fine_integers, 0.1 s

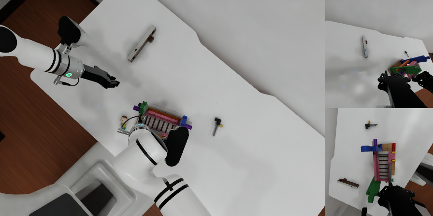R 289 63 148, 5 24 -97, -91 -39 -15, 0. L 340 220 166, 33 -37 -87, -8 -93 36, 20. Camera 319 -14 843, 9 9 -99, 68 -73 0
28908,6295,14779,-24362,15814,1331,0,33953,21978,16555,27188,-260,4870,2002

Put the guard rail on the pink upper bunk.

29030,5861,14663,-24369,15842,1376,0,33945,21964,16558,27182,-236,4846,2052
